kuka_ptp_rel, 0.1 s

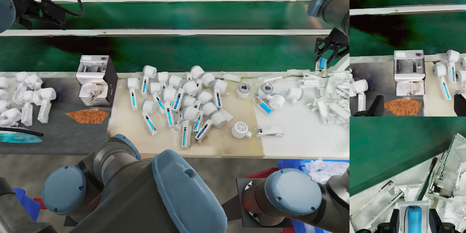R joints -109 -119 -84 -69 87 6, 577 -653 121, -3 -7 -100, -41 -91 8, 41. L joints -47 -53 -110 -86 71 40, 376 350 428, 49 -1 -87, -2 -100 0, 88. Camera -99 7 764, 51 1 -86, 1 -100 0

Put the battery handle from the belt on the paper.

R: PTP_REL {A1 0.20, A2 3.42, A3 -5.26, A4 1.49, A5 0.22, A6 4.62}
R: GRIP(0.9)
